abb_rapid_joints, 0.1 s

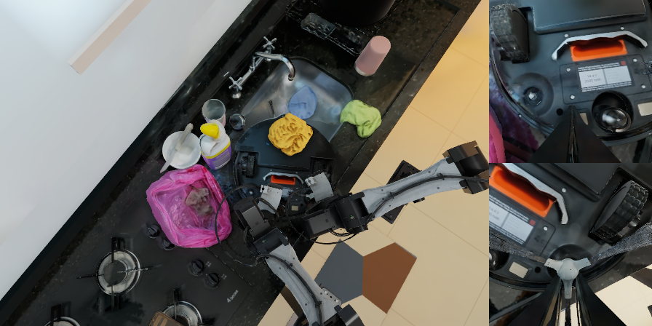R joints 58 96 65 -58 21 83, 204 -36 238, 31 -18 -93, -43 -90 3, 19. L joints -19 94 52 -21 25 40, 321 61 226, 25 -54 -80, -91 -42 -1, 0. Camera 297 198 1135, 16 -21 -96, -79 -61 0
T_ROB_R: MoveAbsJ [58.2,95.7,64.5,-58.1,21.2,83.3], vmax, fine, tool0;
T_ROB_R: g_MoveTo 19.4;
T_ROB_L: MoveAbsJ [-19.2,94.0,52.4,-21.0,25.3,40.0], vmax, fine, tool0;
T_ROB_L: g_MoveTo 0.0;

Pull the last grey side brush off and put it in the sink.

T_ROB_R: MoveAbsJ [58.0,93.4,68.8,-61.1,24.7,83.5], vmax, fine, tool0;
T_ROB_R: g_MoveTo 0.0;
T_ROB_L: MoveAbsJ [-19.5,96.2,50.5,-21.1,23.1,39.7], vmax, fine, tool0;
